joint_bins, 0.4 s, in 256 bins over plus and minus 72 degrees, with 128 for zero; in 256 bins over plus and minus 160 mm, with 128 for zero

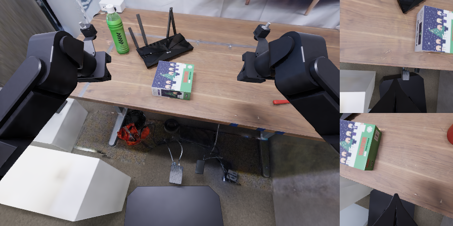R joints -33 36 38 -116 -43 -46 87, 545 -194 170, 41 21 -89, 8 -98 -19, 0. L joints 31 -37 -34 115 45 40 -87, 548 210 171, 41 -21 -89, -10 -98 19, 0. Torso joints 16. Base. Camera 219 24 516, 50 0 -87, -1 -100 0

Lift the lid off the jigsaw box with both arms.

121 115 141 147 124 121 113 0 140 139 114 102 140 116 145 0 128 128 128 128
